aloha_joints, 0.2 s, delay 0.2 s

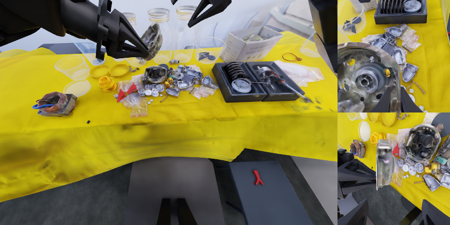R joints -87 26 53 -103 -122 -63 76, 518 -11 212, -9 68 -73, 27 -69 -67, 60. L joints 90 -58 -80 120 90 -19 -43, 468 89 153, 21 -78 -59, -98 -16 -14, 11. Torso joints 180. Base. Camera 215 26 281, 50 0 -87, 0 -100 -1
[1.567, -1.007, -1.388, 2.093, 1.567, -0.334, -0.757, 0.11, -1.521, 0.454, 0.932, -1.797, -2.131, -1.106, 1.322, 0.60, 0.180, 0.000, 0.000, 0.000]

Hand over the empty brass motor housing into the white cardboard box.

[1.567, -1.007, -1.379, 2.098, 1.567, -0.337, -0.756, 0.00, -1.484, 0.391, 0.883, -1.771, -2.102, -1.152, 1.344, 0.60, 0.180, 0.000, 0.000, 0.000]
